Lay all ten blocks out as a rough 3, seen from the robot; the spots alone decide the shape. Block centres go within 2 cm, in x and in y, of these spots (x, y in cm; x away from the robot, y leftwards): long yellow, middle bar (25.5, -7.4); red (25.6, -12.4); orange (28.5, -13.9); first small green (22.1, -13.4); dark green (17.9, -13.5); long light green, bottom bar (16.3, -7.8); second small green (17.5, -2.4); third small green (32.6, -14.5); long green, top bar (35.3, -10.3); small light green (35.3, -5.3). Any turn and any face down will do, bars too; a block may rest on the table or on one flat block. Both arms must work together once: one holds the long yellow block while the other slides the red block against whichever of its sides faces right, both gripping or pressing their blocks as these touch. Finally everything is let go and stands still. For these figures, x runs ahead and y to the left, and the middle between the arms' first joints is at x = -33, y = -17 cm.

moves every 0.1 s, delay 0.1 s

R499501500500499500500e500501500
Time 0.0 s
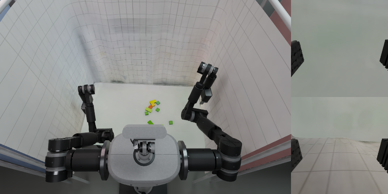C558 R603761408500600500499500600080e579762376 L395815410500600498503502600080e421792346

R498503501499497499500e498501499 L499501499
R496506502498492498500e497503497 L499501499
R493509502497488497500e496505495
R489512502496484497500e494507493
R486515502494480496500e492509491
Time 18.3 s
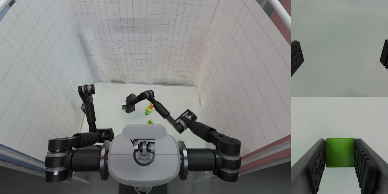C558 R460827423443582508502491600027e567773361 L395815410500600498503502600080e422792346

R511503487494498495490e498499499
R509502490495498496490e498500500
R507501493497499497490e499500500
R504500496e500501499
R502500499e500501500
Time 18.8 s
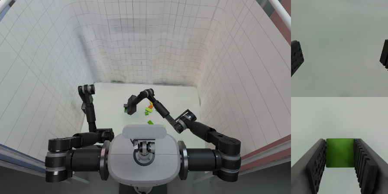C558 R464828417450586500498499600027e566772361 L395815410500600498503502600080e422792346

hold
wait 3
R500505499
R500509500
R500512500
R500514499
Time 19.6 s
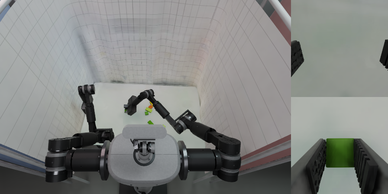C558 R465831417450586500499500600027e566773360 L395815410500600498503502600080e422792346

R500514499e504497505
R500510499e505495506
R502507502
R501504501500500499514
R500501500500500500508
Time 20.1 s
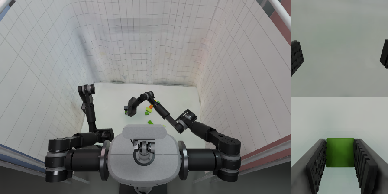C558 R465836417450586499499500600030e567773361 L395815410500600498503502600080e422792346

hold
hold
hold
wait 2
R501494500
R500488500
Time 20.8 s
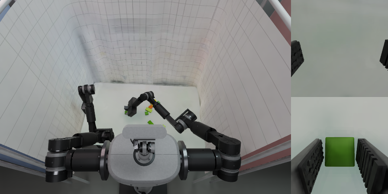C558 R464836417450586499499500600035e567772361 L395815410500600498503502600080e422792346

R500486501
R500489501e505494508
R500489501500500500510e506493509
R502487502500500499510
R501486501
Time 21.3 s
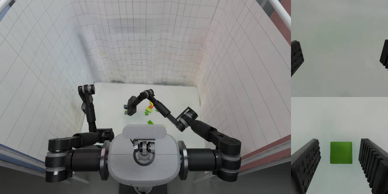C558 R464830416450586499499501600042e569771364 L395815410500600498503502600080e422792346

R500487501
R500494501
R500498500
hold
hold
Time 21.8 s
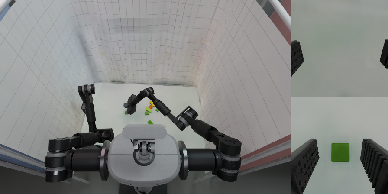C558 R464826417450586499499501600044e569770365 L395815410500600498503502600080e422792346

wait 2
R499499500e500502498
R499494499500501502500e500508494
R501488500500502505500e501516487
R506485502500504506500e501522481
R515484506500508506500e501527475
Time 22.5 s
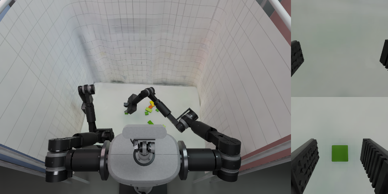C558 R465822417446584500501500600044e569774361 L395815410500600498503502600080e422792346

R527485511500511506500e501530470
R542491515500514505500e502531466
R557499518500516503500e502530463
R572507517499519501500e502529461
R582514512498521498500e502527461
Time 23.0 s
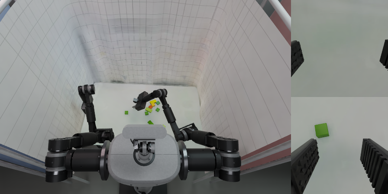C558 R486816425442580515524499597044e570788346 L395815410500600498503502600080e422792346

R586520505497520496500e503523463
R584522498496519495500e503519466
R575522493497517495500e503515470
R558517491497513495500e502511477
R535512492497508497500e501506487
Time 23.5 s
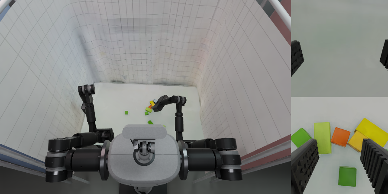C558 R526825427456585528554500584044e571798330 L395815410500600498503502600080e422792346

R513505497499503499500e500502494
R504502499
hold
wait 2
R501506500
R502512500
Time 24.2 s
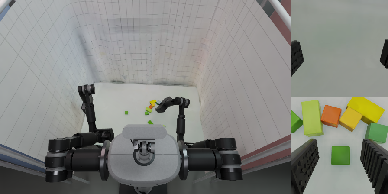C558 R532827426459586529558500582044e573799327 L395815410500600498503502600080e422792346

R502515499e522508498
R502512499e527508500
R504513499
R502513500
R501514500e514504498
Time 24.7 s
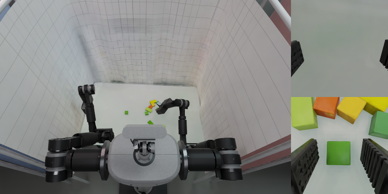C558 R533833426459586529558500581044e579802326 L395815410500600498503502600080e422792346

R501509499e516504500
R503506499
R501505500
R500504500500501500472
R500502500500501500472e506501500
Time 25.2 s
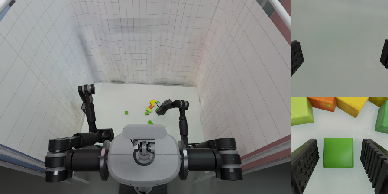C558 R533837426459587529558500581037e583803326 L395815410500600498503502600080e422792346

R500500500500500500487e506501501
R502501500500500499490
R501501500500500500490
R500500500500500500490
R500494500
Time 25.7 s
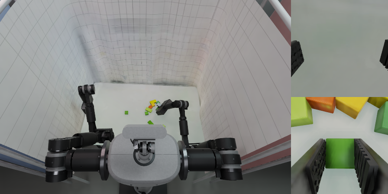C558 R533837426459586530559500581027e584803326 L395815410500600498503502600080e422792346

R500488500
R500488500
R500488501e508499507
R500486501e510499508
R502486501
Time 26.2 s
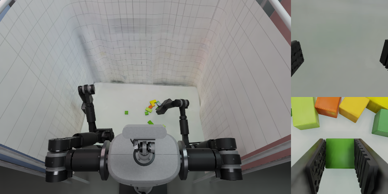C558 R533832425459587529559501581027e585802328 L395815410500600498503502600080e422792346

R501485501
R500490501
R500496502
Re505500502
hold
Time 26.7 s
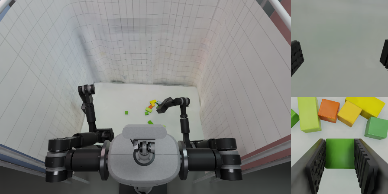C558 R533828425460587529559500581027e586802330 L395815410500600498503502600080e422792346

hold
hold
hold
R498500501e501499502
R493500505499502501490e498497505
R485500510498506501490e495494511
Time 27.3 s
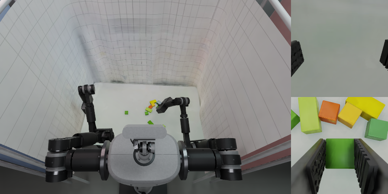C558 R533828426460587529559501580027e587801331 L395815410500600498503502600080e422792346

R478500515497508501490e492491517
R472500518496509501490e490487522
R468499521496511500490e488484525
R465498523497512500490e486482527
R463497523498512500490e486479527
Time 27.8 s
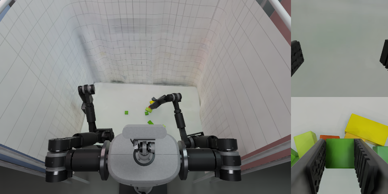C558 R520829434464588530574507567027e582795340 L395815410500600498503502600080e422792346

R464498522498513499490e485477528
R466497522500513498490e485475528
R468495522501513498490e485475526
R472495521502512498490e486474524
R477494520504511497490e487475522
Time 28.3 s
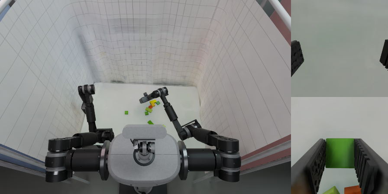C558 R503829446475589537589506545027e575784353 L395815410500600498503502600080e422792346

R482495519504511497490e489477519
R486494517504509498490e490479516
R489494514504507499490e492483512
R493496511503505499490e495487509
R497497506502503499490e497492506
